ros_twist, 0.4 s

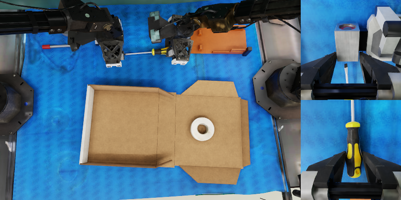R 156 -89 23, 1 34 -94, 100 1 1, 25. L 155 85 33, 0 -1 -100, 100 0 0, 34. Camera -170 -7 771, 20 -1 -98, -6 -100 0

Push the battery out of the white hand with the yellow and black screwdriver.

right_twist: {linear: {x: -0.001, y: 0.014, z: 0.000}, angular: {x: 0.00, y: 0.00, z: -0.04}}
right_gripper: {position: 0.000}
left_twist: {linear: {x: 0.000, y: -0.003, z: 0.000}, angular: {x: 0.00, y: 0.00, z: 0.00}}
left_gripper: {position: 0.000}
